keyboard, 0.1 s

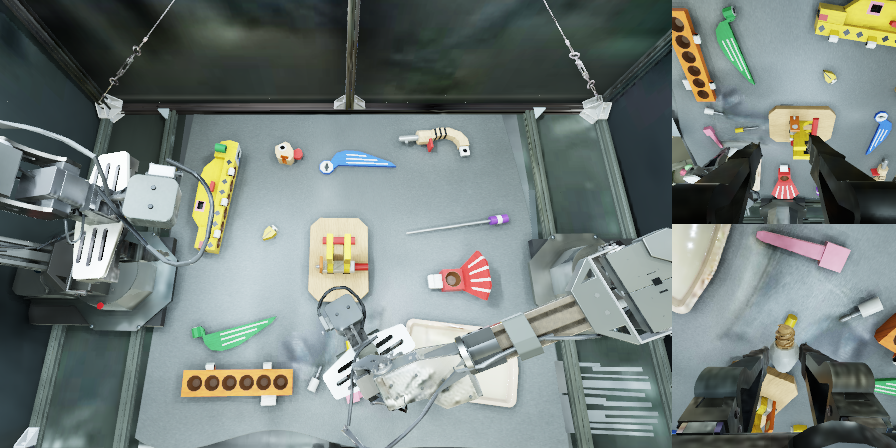R 38 744 9, -14 97 22, -86 -1 -51, 25. L -242 514 152, 31 95 -1, 0 1 100, 33. Camera 828, 0 95 32, 100 0 0

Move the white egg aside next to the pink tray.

R> d11 f5 s3 x25
